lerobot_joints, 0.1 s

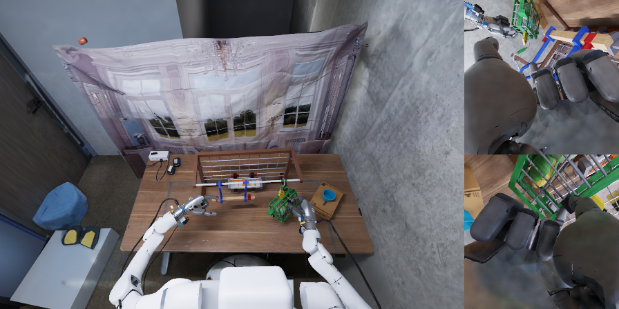R joints -91 -46 5 -142 5 -37 -21, 488 -254 219, 55 53 -64, -71 71 -1, 8, tips -44 -158 227, -45 -173 229, -17 -147 130, 6 -146 128, 25 -145 122. L joints 62 60 15 -95 -24 -39 -24, 432 148 267, -20 -84 -50, 97 -23 0, 62, tips -87 131 220, -87 204 220, -37 148 124, -17 150 124, 3 154 118. Camera -89 39 1346, 63 2 -77, 0 -100 -3
{"right_j1.pos": -90.6, "right_j2.pos": -46.4, "right_j3.pos": 5.1, "right_j4.pos": -141.8, "right_j5.pos": 4.8, "right_j6.pos": -37.1, "right_j7.pos": -21.0, "right_grip.pos": 9, "right_thumb_x.pos": -44.1, "right_thumb_y.pos": -157.7, "right_thumb_z.pos": 226.8, "right_index_x.pos": -44.9, "right_index_y.pos": -173.4, "right_index_z.pos": 228.6, "right_middle_x.pos": -17.1, "right_middle_y.pos": -147.4, "right_middle_z.pos": 129.8, "right_ring_x.pos": 6.1, "right_ring_y.pos": -146.4, "right_ring_z.pos": 127.9, "right_little_x.pos": 24.9, "right_little_y.pos": -144.7, "right_little_z.pos": 121.9, "left_j1.pos": 61.8, "left_j2.pos": 60.2, "left_j3.pos": 14.7, "left_j4.pos": -95.1, "left_j5.pos": -24.2, "left_j6.pos": -38.8, "left_j7.pos": -23.8, "left_grip.pos": 66, "left_thumb_x.pos": -86.8, "left_thumb_y.pos": 130.7, "left_thumb_z.pos": 219.7, "left_index_x.pos": -87.3, "left_index_y.pos": 204.4, "left_index_z.pos": 219.6, "left_middle_x.pos": -36.6, "left_middle_y.pos": 148.3, "left_middle_z.pos": 124.4, "left_ring_x.pos": -17.0, "left_ring_y.pos": 150.3, "left_ring_z.pos": 123.7, "left_little_x.pos": 2.9, "left_little_y.pos": 154.2, "left_little_z.pos": 117.8}

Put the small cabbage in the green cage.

{"right_j1.pos": -89.1, "right_j2.pos": -45.9, "right_j3.pos": 2.8, "right_j4.pos": -138.5, "right_j5.pos": 4.1, "right_j6.pos": -33.5, "right_j7.pos": -22.1, "right_grip.pos": 0, "right_thumb_x.pos": -44.3, "right_thumb_y.pos": -157.4, "right_thumb_z.pos": 226.9, "right_index_x.pos": -44.8, "right_index_y.pos": -173.1, "right_index_z.pos": 228.5, "right_middle_x.pos": -17.1, "right_middle_y.pos": -147.4, "right_middle_z.pos": 129.8, "right_ring_x.pos": 6.1, "right_ring_y.pos": -146.4, "right_ring_z.pos": 128.0, "right_little_x.pos": 24.9, "right_little_y.pos": -144.7, "right_little_z.pos": 121.9, "left_j1.pos": 61.8, "left_j2.pos": 60.2, "left_j3.pos": 14.7, "left_j4.pos": -95.1, "left_j5.pos": -24.2, "left_j6.pos": -38.8, "left_j7.pos": -23.8, "left_grip.pos": 68, "left_thumb_x.pos": -86.8, "left_thumb_y.pos": 130.9, "left_thumb_z.pos": 219.7, "left_index_x.pos": -87.2, "left_index_y.pos": 204.1, "left_index_z.pos": 219.6, "left_middle_x.pos": -36.6, "left_middle_y.pos": 148.3, "left_middle_z.pos": 124.4, "left_ring_x.pos": -17.1, "left_ring_y.pos": 150.4, "left_ring_z.pos": 123.5, "left_little_x.pos": 2.9, "left_little_y.pos": 154.2, "left_little_z.pos": 117.8}
